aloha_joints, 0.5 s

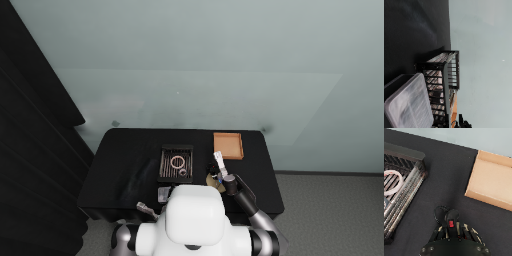R joints 11 31 -33 -114 51 48 -31, 479 -117 99, 73 24 -64, 32 -95 1, 24. L joints 51 11 21 -129 -83 -19 4, 328 126 120, 96 -6 -28, 28 -2 96, 21. Camera -125 4 1234, 63 2 -78, 4 -100 1
[0.883, 0.188, 0.359, -2.245, -1.454, -0.324, 0.068, 0.30, 0.185, 0.535, -0.583, -1.982, 0.883, 0.846, -0.545, 0.35]

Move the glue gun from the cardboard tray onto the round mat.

[0.883, 0.188, 0.359, -2.245, -1.454, -0.324, 0.068, 0.29, 0.091, 0.543, -0.666, -1.951, 0.787, 0.699, -0.540, 0.00]
